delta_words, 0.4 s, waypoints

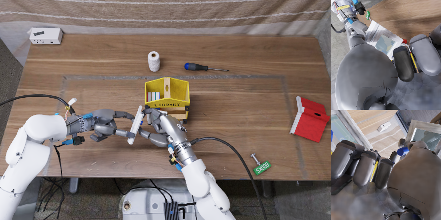R -86 807 335, -94 25 23, -24 -1 -97, 29, tips -36 -146 233, -32 -180 232, -14 -149 134, 6 -152 126, 27 -156 120. L -115 793 295, 81 44 -38, -4 68 73, 74, tips -52 127 235, -55 213 234, -9 137 133, 10 139 129, 36 142 125. Camera 1037, 0 90 43, 100 0 0

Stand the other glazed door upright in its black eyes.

R right 0 close 29t503492496i503509496 L close 43t500500500i500500500m500500500l500500500
